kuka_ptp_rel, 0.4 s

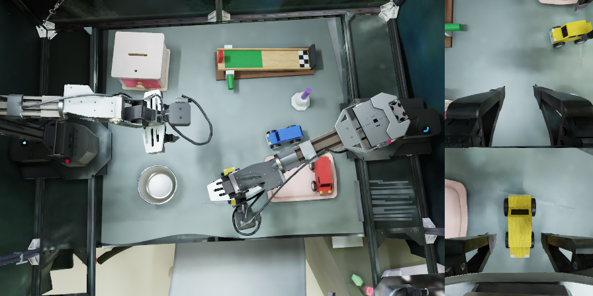R joints 19 27 -13 1 75 -81, -157 -15 87, 0 -1 -100, -18 98 -1, 58. L joints -2 -21 30 1 55 -4, -4 139 193, -1 -43 -90, -100 0 1, 37. Camera -213 25 1029, 18 -1 -98, -6 -100 0

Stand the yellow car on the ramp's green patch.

R: PTP_REL {A1 0.05, A2 1.25, A3 1.98, A4 -0.02, A5 -3.29, A6 0.02}
R: GRIP(59.0)
L: GRIP(37.8)
